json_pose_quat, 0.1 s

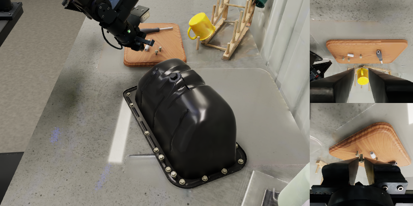R 449 112 72, 44 48 -76, -76 65 -2, 10. L 276 245 148, 71 -2 -71, 3 100 0, 22. Camera 433 -729 545, 6 76 -64, 100 -7 0
{"right": {"position": [0.449, 0.112, 0.072], "rotation": [0.322, -0.394, 0.850, 0.135], "gripper": 0.010}, "left": {"position": [0.276, 0.245, 0.148], "rotation": [0.382, 0.015, 0.924, -0.004], "gripper": 0.022}}

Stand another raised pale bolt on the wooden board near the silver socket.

{"right": {"position": [0.462, 0.138, 0.056], "rotation": [0.310, -0.407, 0.849, 0.136], "gripper": 0.005}, "left": {"gripper": 0.023}}
